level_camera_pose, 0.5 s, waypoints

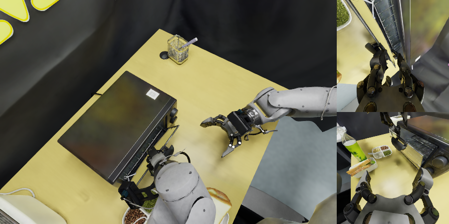R 136 599 177, -86 24 -46, -47 1 88, 119. L -50 561 119, -33 82 46, -48 -57 66, 25. Camera 765, 0 90 43, 100 0 0
R534650294414524454453501588119 L488640280467582546452443566025

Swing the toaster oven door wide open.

R534650294414524454453501588121 L485650279469583547455444569000
